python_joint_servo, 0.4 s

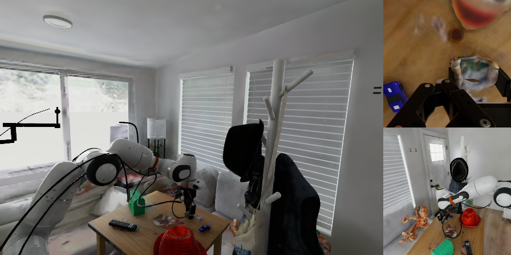R joints -4 27 0 -91 -1 119 25, 683 -59 27, 0 0 -100, 47 88 0, 54. Camera -38 -744 647, 72 69 -12, 69 -72 3
arm.servo_j([-0.076, 0.465, 0.007, -1.594, -0.022, 2.083, 0.434])
arm.gripper.move(0.054)

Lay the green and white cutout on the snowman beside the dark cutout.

arm.servo_j([-0.074, 0.463, 0.007, -1.565, -0.024, 2.046, 0.434])
arm.gripper.move(0.050)
